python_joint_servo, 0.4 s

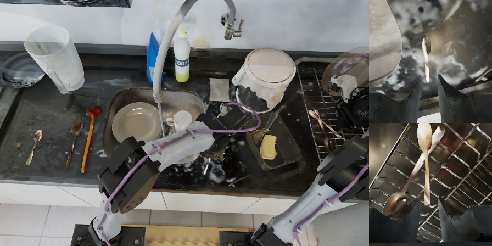R joints -40 128 130 -82 -23 -79, 373 -500 150, 37 21 -91, 64 -77 8, 24. L joints -50 116 90 -48 -6 -27, 271 -87 57, 25 -14 -96, -38 -92 3, 22. Camera -32 0 849, 48 1 -88, 4 -100 1
right.servo_j([-0.704, 2.241, 2.269, -1.440, -0.407, -1.382])
right.gripper.move(0.024)
left.servo_j([-0.864, 2.026, 1.567, -0.839, -0.100, -0.466])
left.gripper.move(0.022)

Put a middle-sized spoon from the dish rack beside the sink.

right.servo_j([-0.730, 2.251, 2.253, -1.451, -0.407, -1.412])
right.gripper.move(0.020)
left.servo_j([-0.864, 2.030, 1.566, -0.839, -0.101, -0.466])
